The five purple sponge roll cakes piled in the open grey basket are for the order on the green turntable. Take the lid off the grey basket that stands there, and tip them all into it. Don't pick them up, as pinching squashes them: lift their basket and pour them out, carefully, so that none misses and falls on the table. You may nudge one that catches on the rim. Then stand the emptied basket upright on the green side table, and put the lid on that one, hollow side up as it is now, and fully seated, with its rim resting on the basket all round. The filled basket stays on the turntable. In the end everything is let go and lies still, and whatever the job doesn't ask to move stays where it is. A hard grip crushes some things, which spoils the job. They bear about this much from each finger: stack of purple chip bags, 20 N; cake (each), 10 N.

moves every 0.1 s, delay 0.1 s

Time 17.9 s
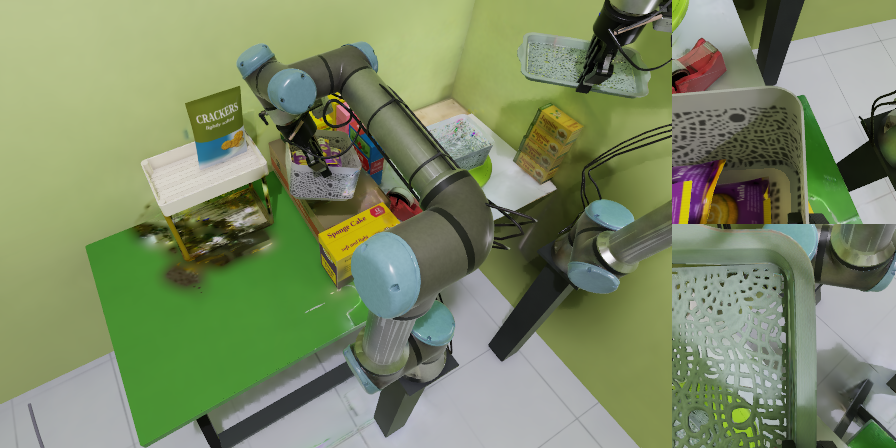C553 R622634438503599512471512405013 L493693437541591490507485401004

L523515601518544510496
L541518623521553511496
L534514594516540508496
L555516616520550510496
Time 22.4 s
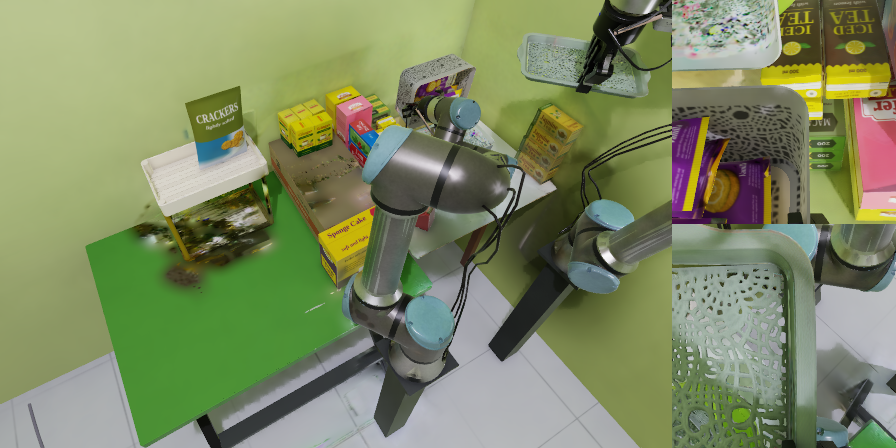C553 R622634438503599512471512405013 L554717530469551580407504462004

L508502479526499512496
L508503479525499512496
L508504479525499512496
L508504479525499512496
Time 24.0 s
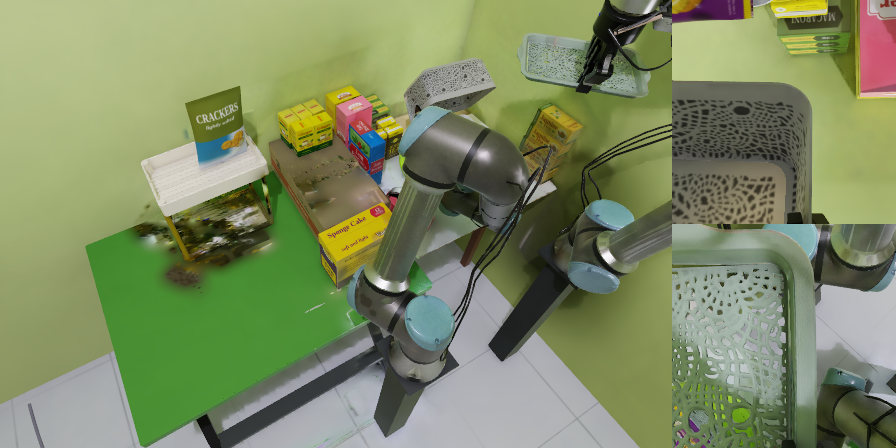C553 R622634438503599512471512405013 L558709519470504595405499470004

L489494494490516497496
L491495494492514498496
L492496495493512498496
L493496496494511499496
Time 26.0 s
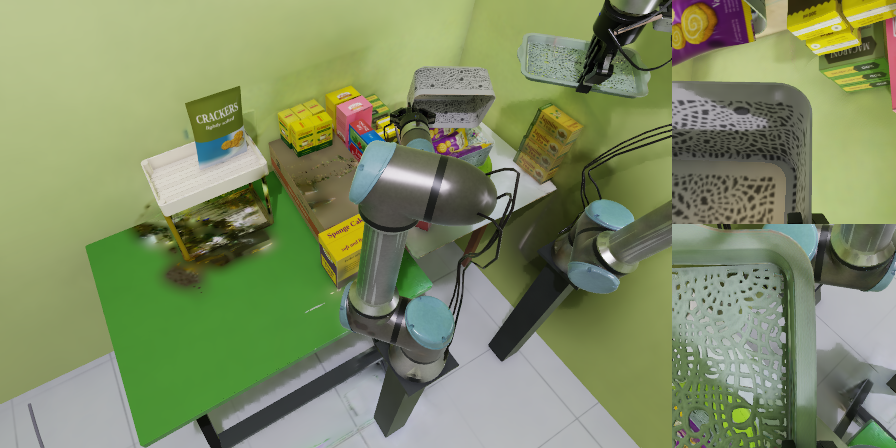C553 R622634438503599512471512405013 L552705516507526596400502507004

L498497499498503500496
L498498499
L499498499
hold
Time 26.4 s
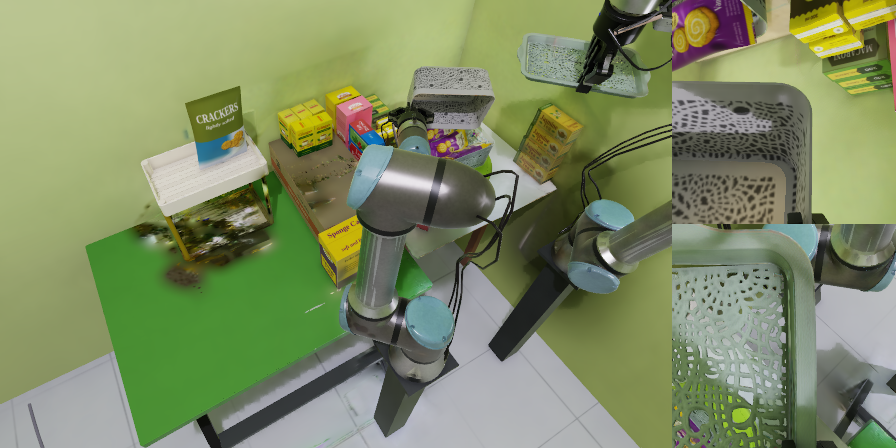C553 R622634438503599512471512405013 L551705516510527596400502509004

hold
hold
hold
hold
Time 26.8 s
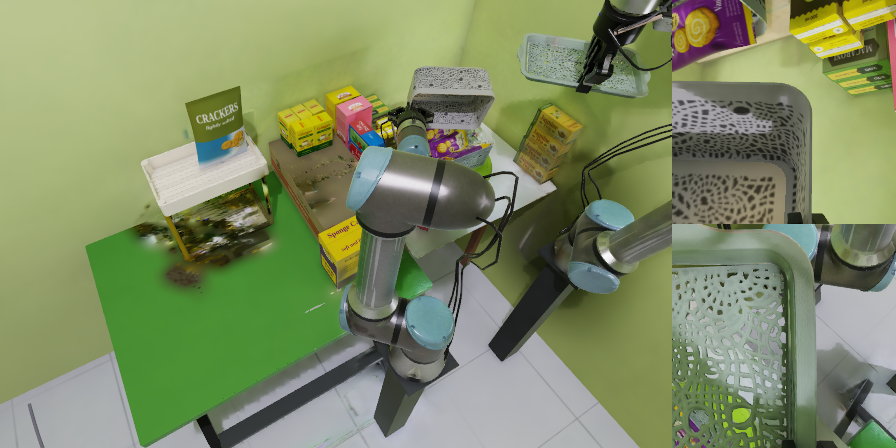C553 R622634438503599512471512405013 L551704515510528596400502510004

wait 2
L496501500500499500496
L487501497499497499496
L471501491496493498496
L452502483493489496496
L432503473490484495496
L414505462488479493496
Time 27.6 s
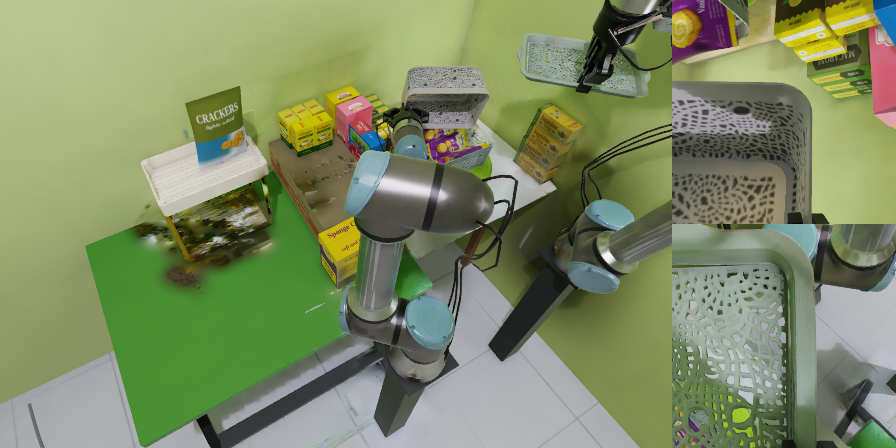C553 R622634438503599512471512405013 L545704514506530595400504505004

L398508448486475492496
L386511433484471490496
L410510444487476492496
L405513430487474491496
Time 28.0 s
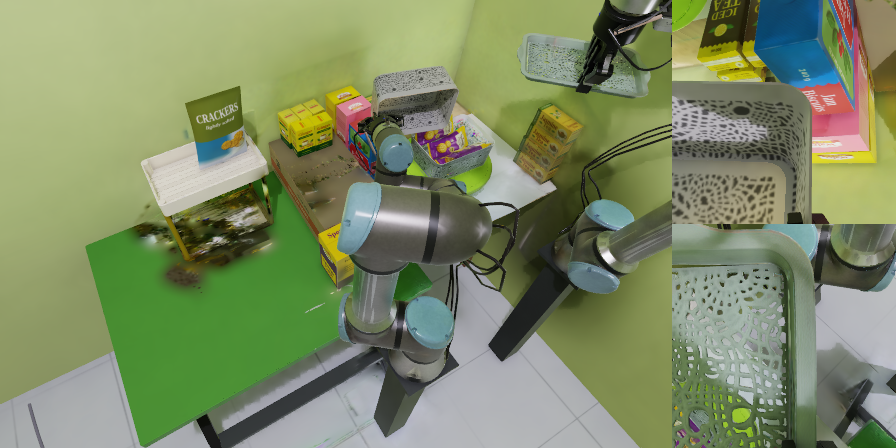C553 R622634438503599512471512405013 L523706503490540591402510485004

L402516415486470490496
L422514429489476492496
L415518411487471491496
L414523393487468489496
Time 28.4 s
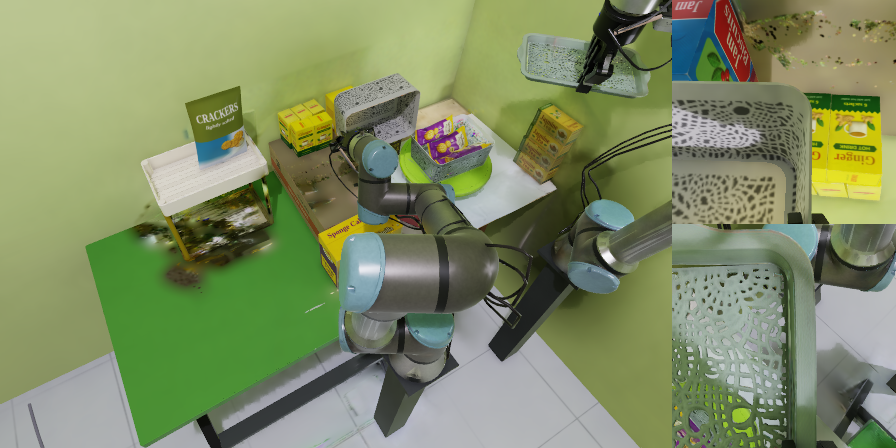C553 R622634438503599512471512405013 L500708485474551582409514462004

L432519411489474491496
L429524392488469490496
L433529376488466489496
L448524398490472491496
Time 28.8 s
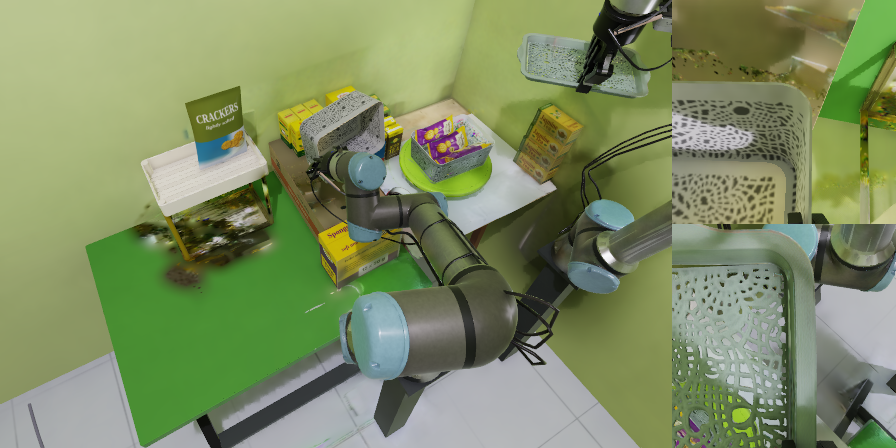C553 R622634438503599512471512405013 L480714459459562567424516437004

L450529382490468490496
L457533370489466490496
L468527395491472492496
L473532382491470492496
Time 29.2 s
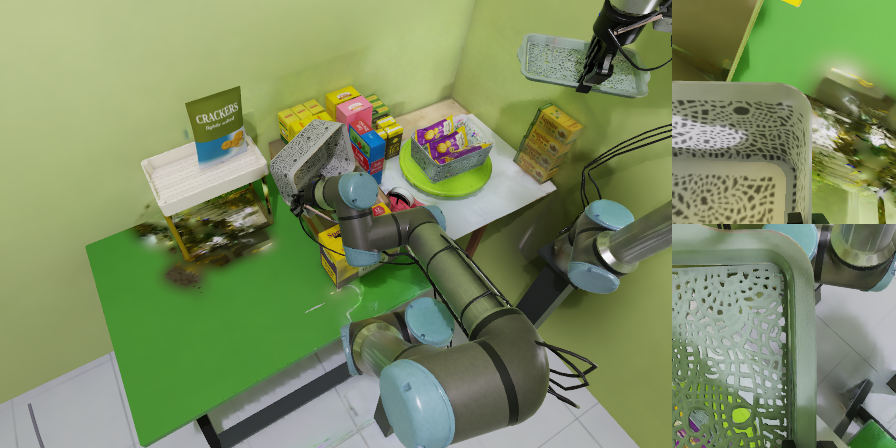C553 R622634438503599512471512405013 L469719434450570551442516420004

L481534376491468491496
L487528401493475493496
L493531394492472493496
L499532394492472493496
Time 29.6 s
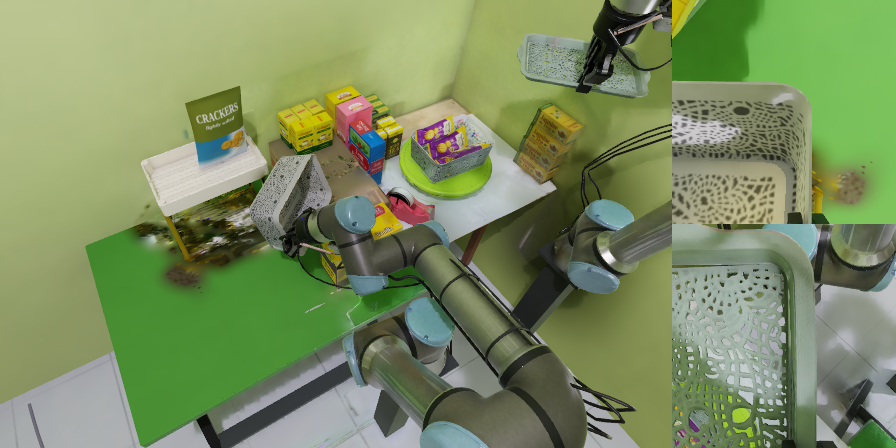C553 R622634438503599512471512405013 L464727406444576533464513408004

L505534391492471493496
L509533394493472493496
L512530405494474494496
L513525422495479495496
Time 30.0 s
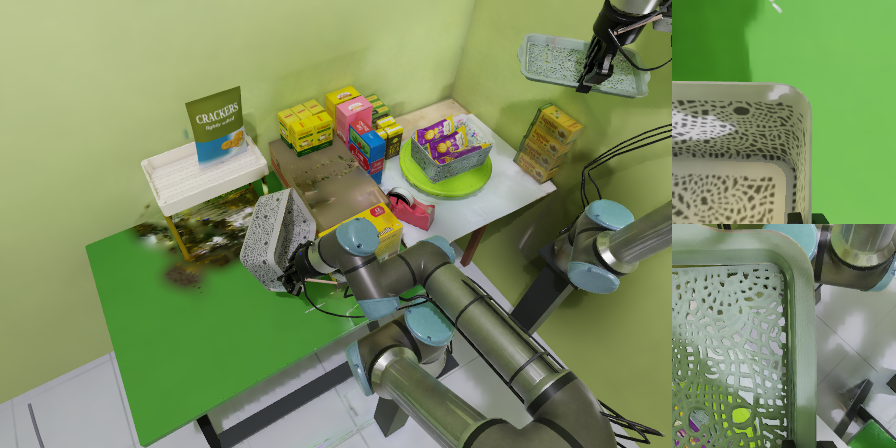C553 R622634438503599512471512405013 L465734381443581515487509401004

L511519443496484496496
L508513464497490497496
L505508479498494498496
L503505489499497499496
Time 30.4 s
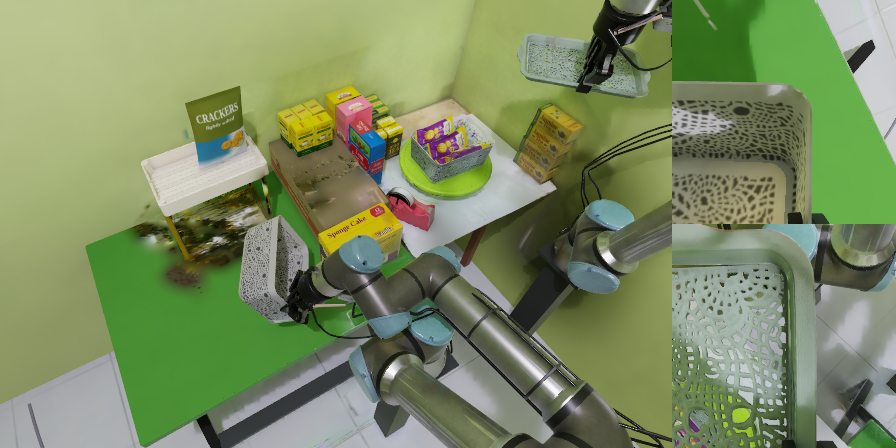C553 R622634438503599512471512405013 L467739366445583504501506400004

L502503494
L501502497
L501502498
hold
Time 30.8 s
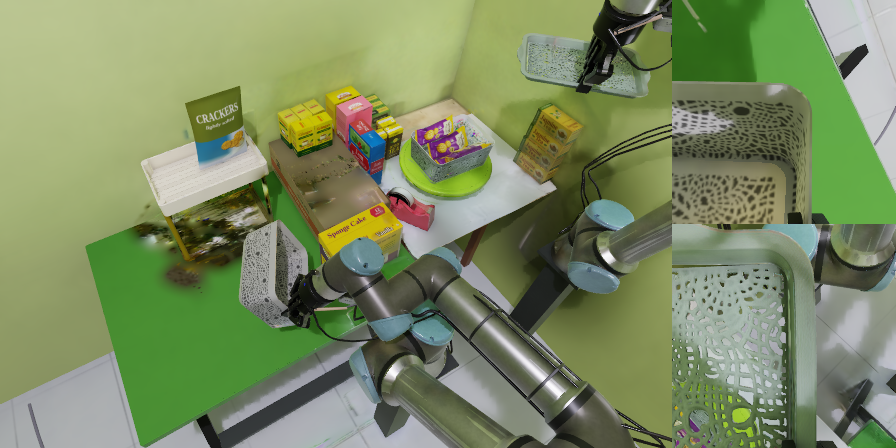C553 R622634438503599512471512405013 L468739364445583502503505400004

hold
hold
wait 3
L498504502500500495496
L496508502501500489496
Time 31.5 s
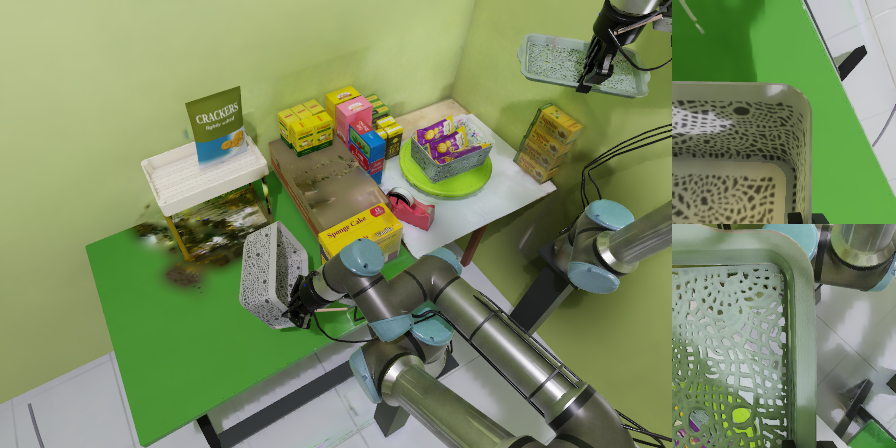C553 R622634438503599512471512405013 L468740364445584502504505400004

L494513504501501483496
L493516505502501478496
L493516505502501479496
L492518505502501477496
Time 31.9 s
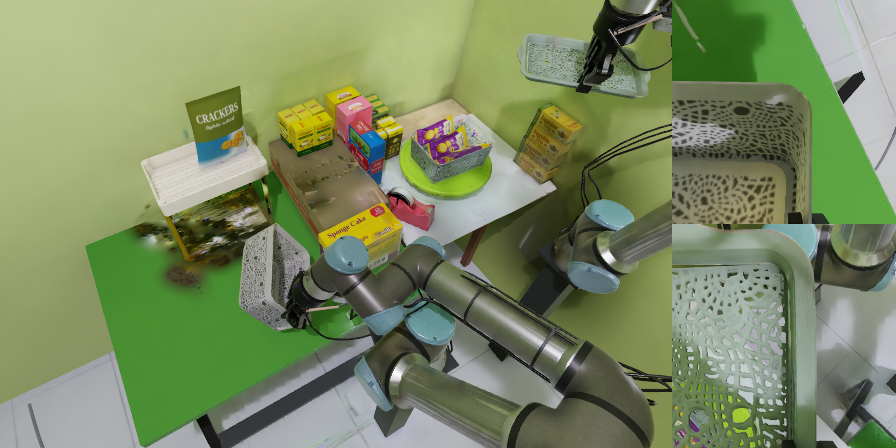C553 R622634438503599512471512405013 L467743364456590502504504400004

L491519505502500475496
L492517504502500478496
L492518504502500476496
L492519504502501475496
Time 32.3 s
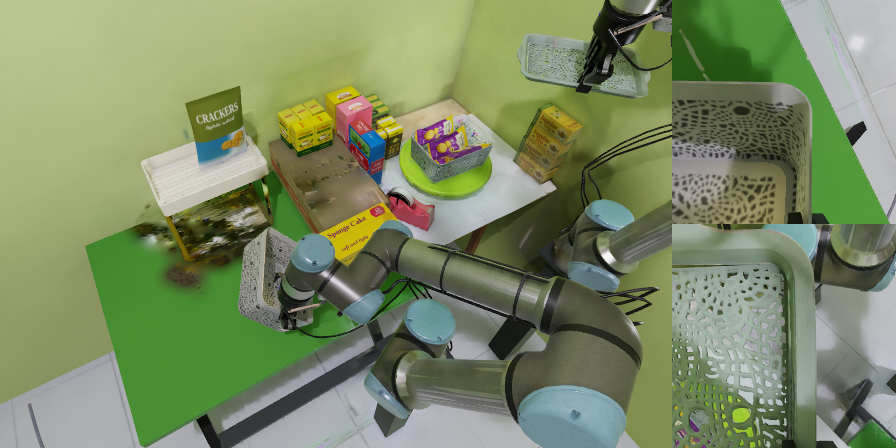C553 R622634438503599512471512405013 L465747365474596504504505400004

L493516504502501478496
L493517505502501477496
L492518505502500476496
L493516504502500478496
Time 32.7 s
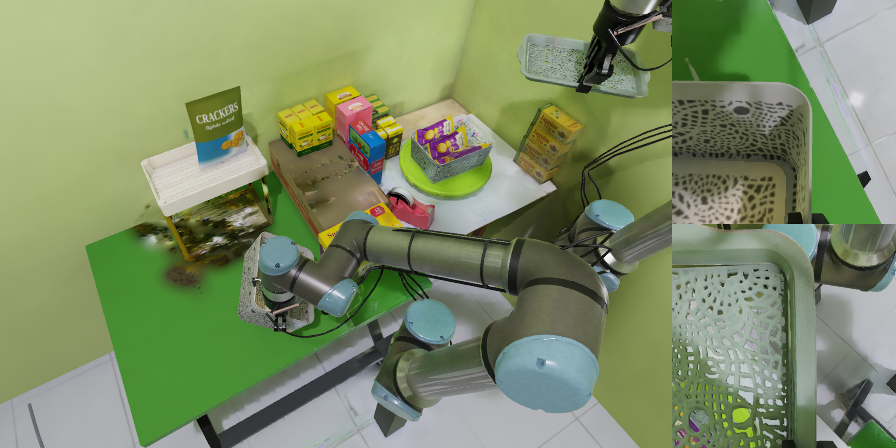C553 R622634438503599512471512405013 L464751366493600505505505400004

L493517504502500476496
L492518504502500475496
L493516504502501478496
L493517505502501476496
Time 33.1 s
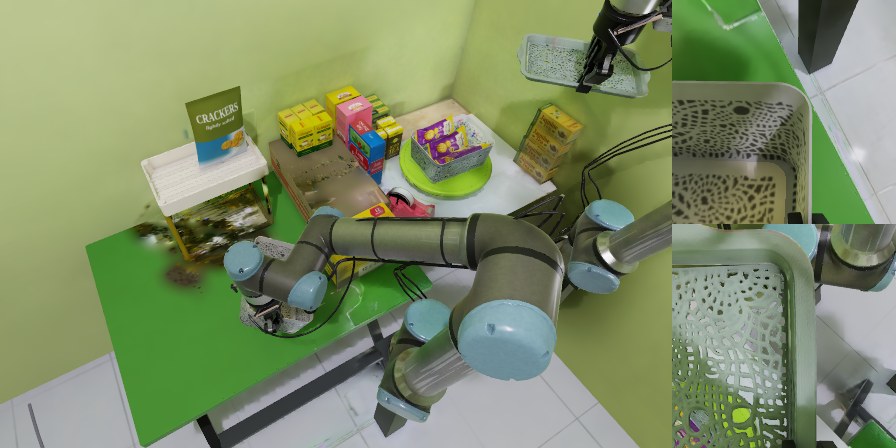C553 R622634438503599512471512405013 L462755367513599506506506400004

L493518505502501475496
L493516504502500478496
L493517504502500477496
L493518504502500477496
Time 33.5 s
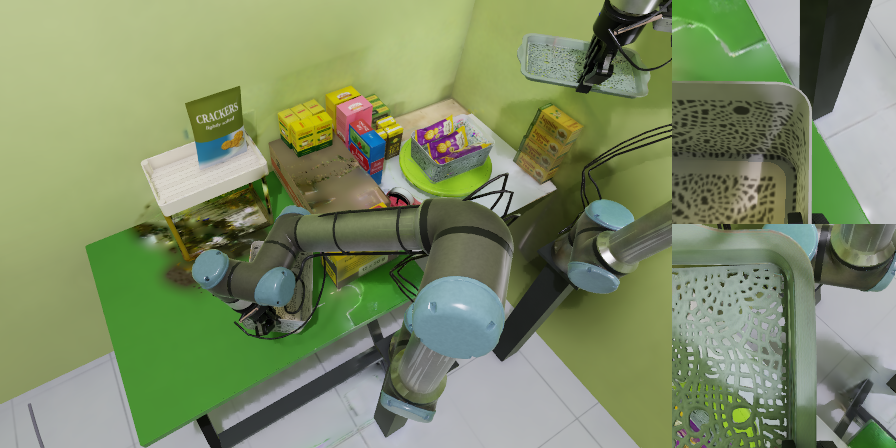C553 R622634438503599512471512405013 L461760368532594508506506400004

L493517504502500479496
L494519504501500482496
L495520503501500486496
L496522502501500489496
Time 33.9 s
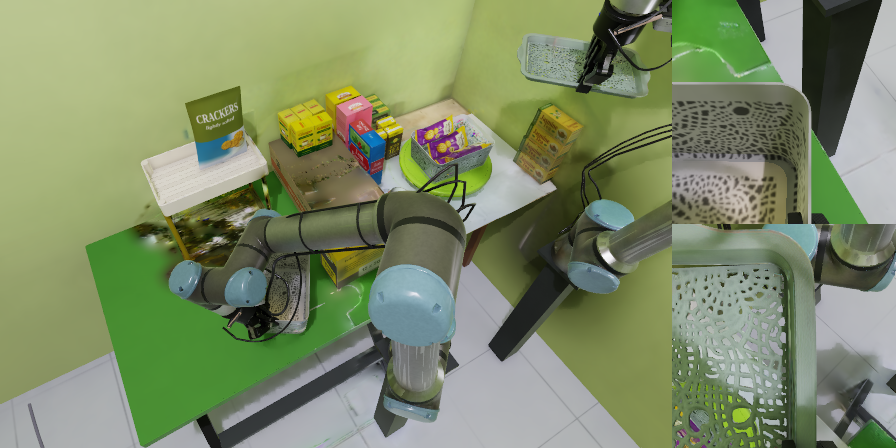C553 R622634438503599512471512405013 L459764369548587509507506400004

L497519502501500492496
L498519501501500495496
L499520501500500497496
L500518501
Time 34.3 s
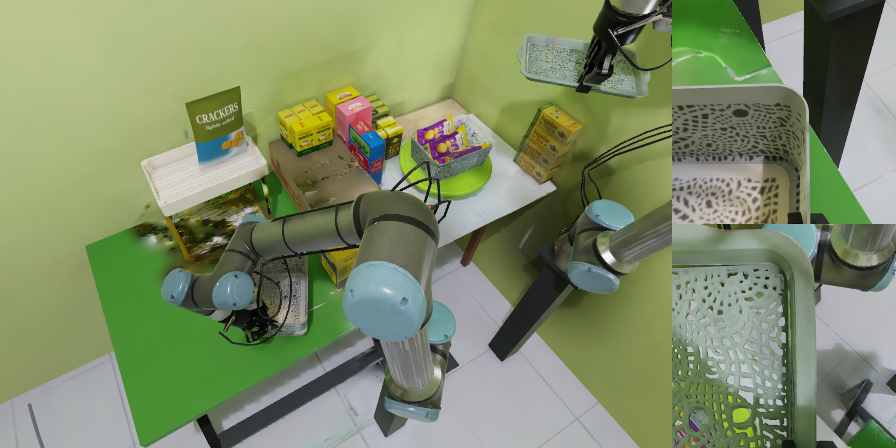C553 R622634438503599512471512405013 L459769369554583509508506400004

L499516501
L500514501
L500511501
L500509501
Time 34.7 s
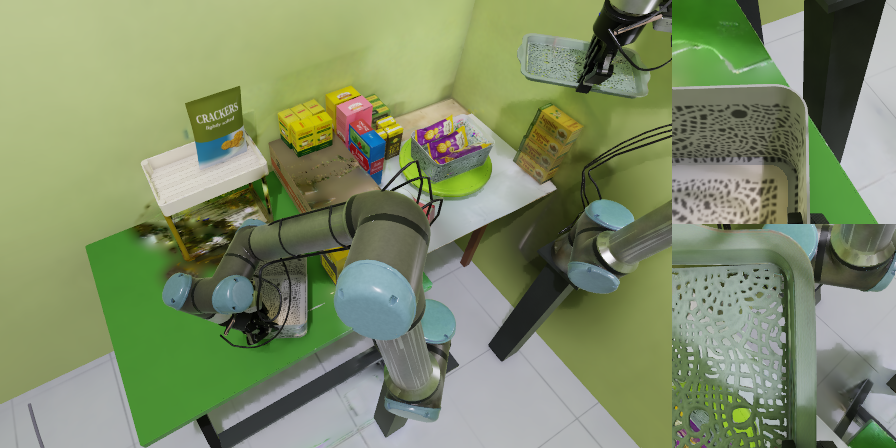C553 R622634438503599512471512405013 L458772369555583509508506400004

L500506501
L500505501
L500503501500501500528
L500503501500501500528
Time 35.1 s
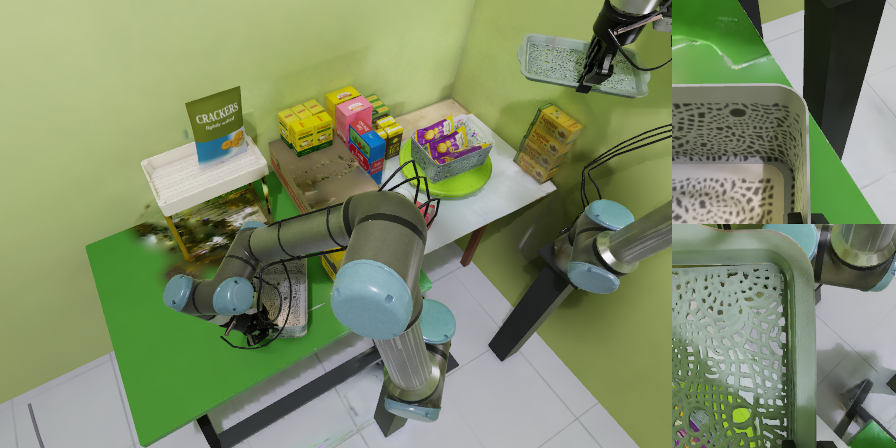C553 R622634438503599512471512405013 L458774369555583509508506400004

L500502500500501500528
L500502500500500500528
L497496500501500500518
L494491499501500500505
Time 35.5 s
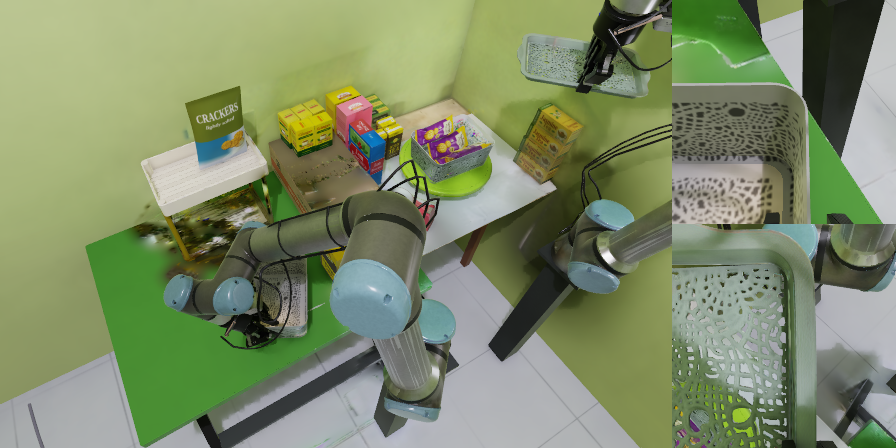C553 R622634438503599512471512405013 L458774369555583509508506400030

L491486499
L489482498
L487480498
L487479498
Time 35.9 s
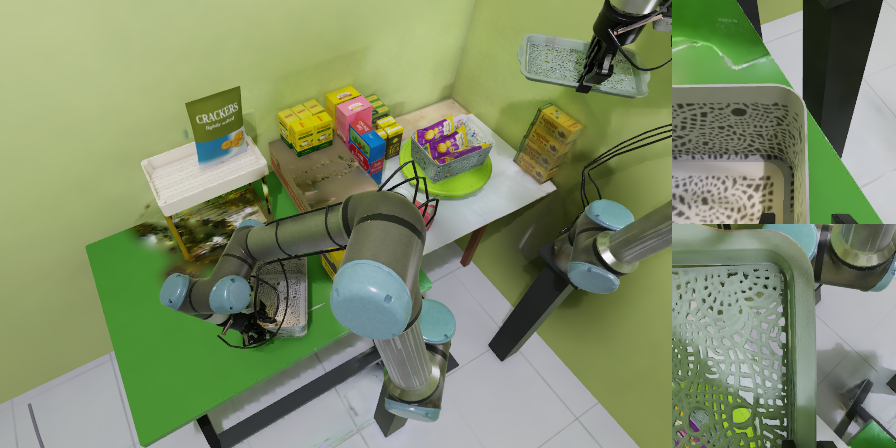C553 R622634438503599512471512405013 L457772369555583509507506400032

L487480498
L487480497
L487479497
L487480497
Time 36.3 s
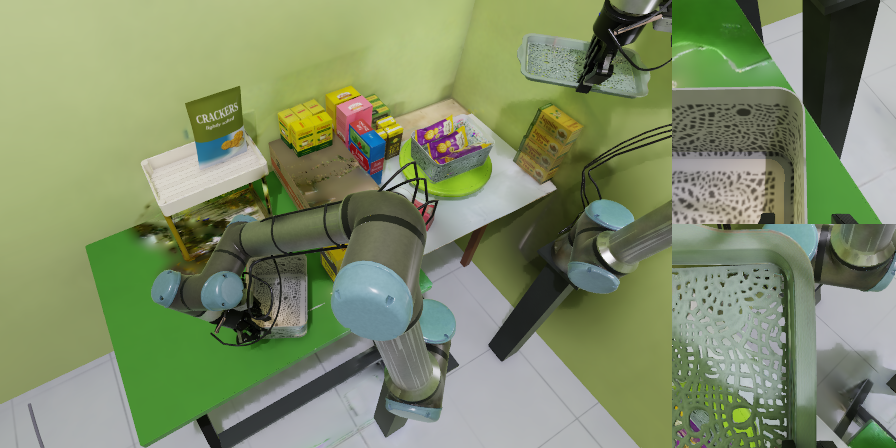C553 R622634438503599512471512405013 L454768369555583509507506400032

L490484498
L493489498
L496493499
L498496499
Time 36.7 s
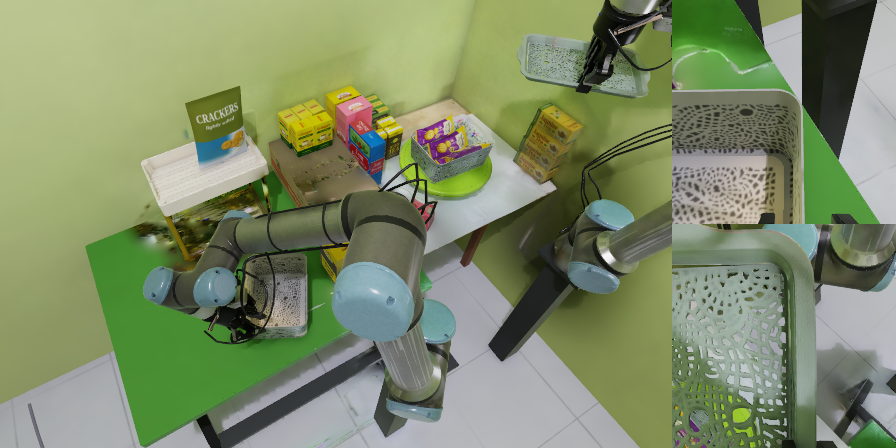C553 R622634438503599512471512405013 L451764368555583509507507400032

L499498499
hold
hold
hold
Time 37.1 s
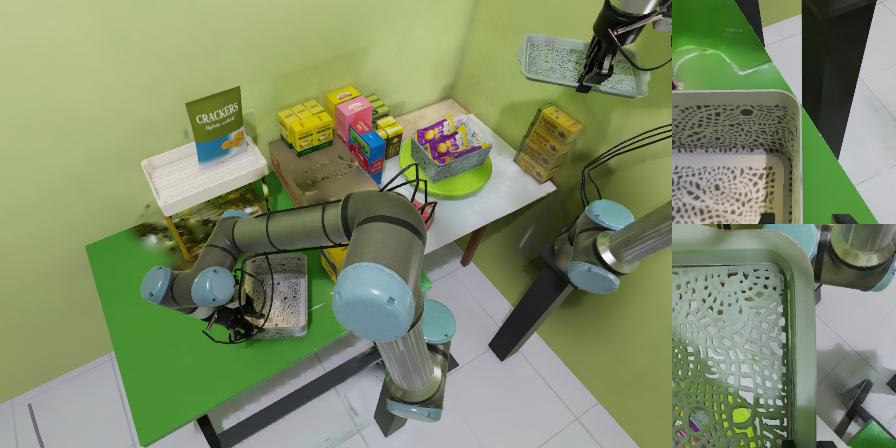C553 R622634438503599512471512405013 L451763368555583510508507400032

hold
L508499491502499497500
L527492470507495489500
L552481445517488479500
L576467428528480471500
L589454423537474469500
L572461441531477475500
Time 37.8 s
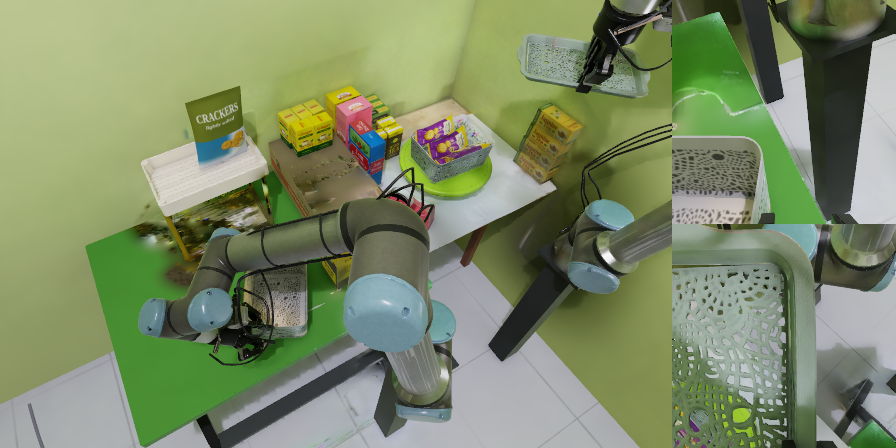C553 R622634438503599512471512405013 L461759356565572523517516403032

L565457453531475480500
L549464467525479486500
L533474479518484491500
L521483488512490494500
